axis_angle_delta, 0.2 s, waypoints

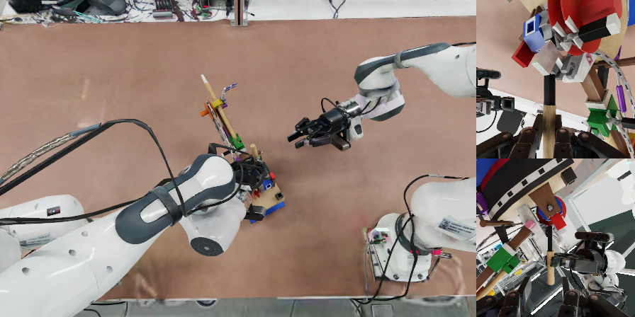R 267 -159 228, -46 89 1, -77 -40 50, 37. L 204 -33 239, 74 -36 -56, 17 92 -36, 14. Camera -85 18 1042, 34 0 -94, -1 -100 -1

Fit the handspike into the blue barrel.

right position: 0.0 0.1 0.1; rotation: -0.26 -0.96 -0.10 0.3; gripper: 3.7
left position: -0.3 -0.8 -0.7; rotation: -0.38 0.48 -0.79 0.8; gripper: 0.0
